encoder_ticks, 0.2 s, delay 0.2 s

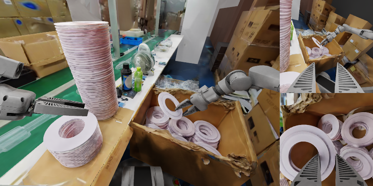R joints -6 -70 -75 -78 152 -59 -32, 398 -238 25, 21 53 -82, -28 -77 -57, 49. L joints 144 55 -93 -137 -84 55 -56, 137 203 296, 33 -81 -49, -76 -53 38, 65. Base. Camera -113 25 543, 81 -1 -59, 0 -100 2
1979,1257,1195,1155,3781,1377,1685,49,3685,2675,992,494,1095,2671,1409,65,0,0,2048

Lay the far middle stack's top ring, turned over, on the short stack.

1993,1253,1230,1094,3796,1367,1735,39,3680,2691,1028,540,941,2654,1460,66,0,0,2048
